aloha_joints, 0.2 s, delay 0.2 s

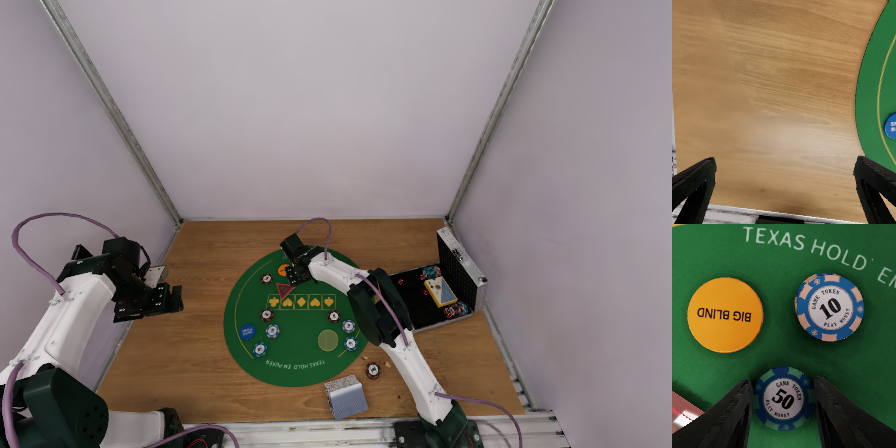R joints 40 140 114 -37 6 14, 458 50 17, 41 21 -89, 42 -91 -2, 39. L joints 17 83 73 -70 1 7, 267 384 159, 16 3 -99, 17 -98 0, 88. Camera -64 -50 817, 69 -3 -72, -3 -100 1
[0.300, 1.444, 1.266, -1.230, 0.015, 0.123, 1.00, 0.694, 2.451, 1.991, -0.638, 0.099, 0.238, 0.44]

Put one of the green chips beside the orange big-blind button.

[0.300, 1.444, 1.266, -1.230, 0.015, 0.123, 1.00, 0.704, 2.457, 1.999, -0.619, 0.142, 0.257, 0.40]
